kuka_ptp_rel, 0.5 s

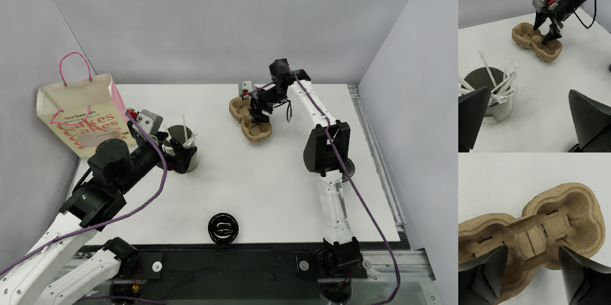R joints 15 147 141 -62 -39 -75, 532 -88 88, 14 69 -71, 97 4 23, 63. L joints -32 45 45 -10 2 -8, 262 138 291, 83 -53 -16, -52 -84 15, 95. Camera -112 10 854, 52 -1 -86, 0 -100 1

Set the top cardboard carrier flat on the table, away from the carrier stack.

R: PTP_REL {A1 -0.05, A2 0.02, A3 -0.11, A4 0.13, A5 -0.08, A6 -0.04}
R: GRIP(63.3)
